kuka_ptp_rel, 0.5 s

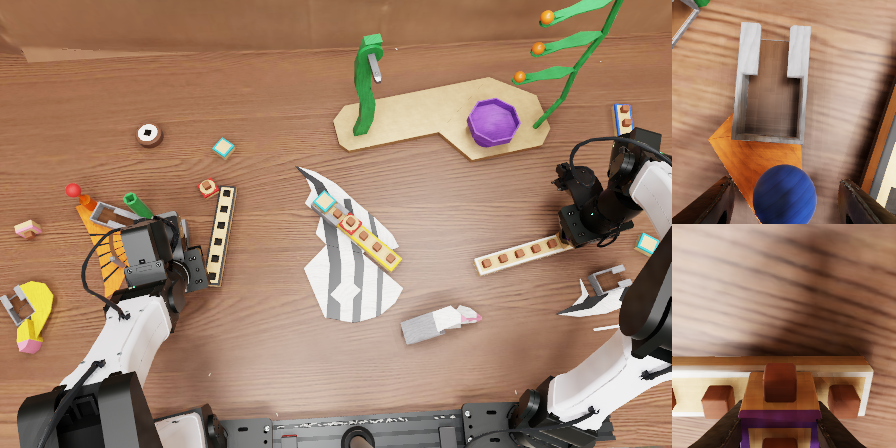R joints -23 111 71 -53 -1 -37, 308 -390 41, 1 0 -100, 23 -97 1, 31. L joints 10 81 29 -8 -1 -1, 296 304 40, 48 10 -87, 19 -98 0, 51. Camera 44 46 888, 34 -2 -94, -6 -100 0

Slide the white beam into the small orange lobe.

R: PTP_REL {A1 -0.11, A2 -3.85, A3 -1.28, A4 1.06, A5 -0.06, A6 -0.47}
R: GRIP(0.0)
L: PTP_REL {A1 0.94, A2 -8.43, A3 1.16, A4 -3.30, A5 1.51, A6 -0.59}
L: GRIP(51.7)
